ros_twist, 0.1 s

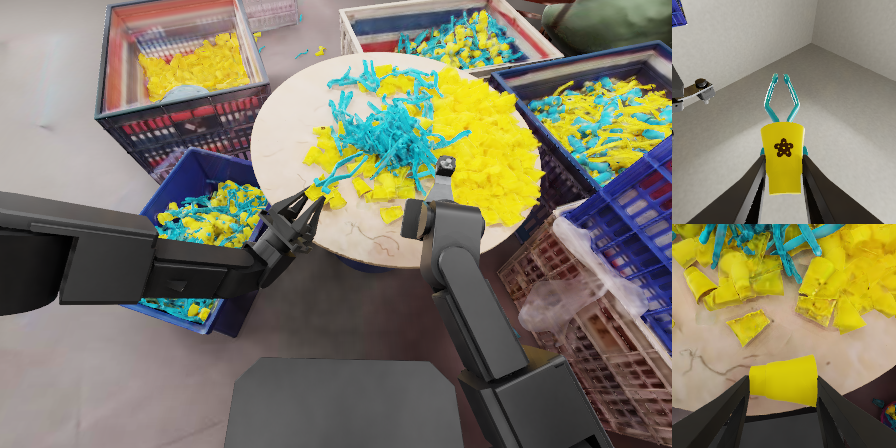R 507 -139 103, 53 -7 -84, -15 -99 -1, 50. L 523 68 155, 63 -63 46, 70 71 0, 28. Base. Camera 217 23 596, 49 1 -87, 2 -100 0

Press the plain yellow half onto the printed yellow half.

right_twist: {linear: {x: 0.066, y: 0.158, z: 0.221}, angular: {x: 0.05, y: -0.31, z: 0.80}}
right_gripper: {position: 0.007}
left_twist: {linear: {x: 0.000, y: 0.000, z: 0.000}, angular: {x: 0.00, y: 0.00, z: 0.00}}
left_gripper: {position: 0.000}
cmd_vel: {linear: {x: 0.000, y: 0.000}, angular: {z: 0.00}}
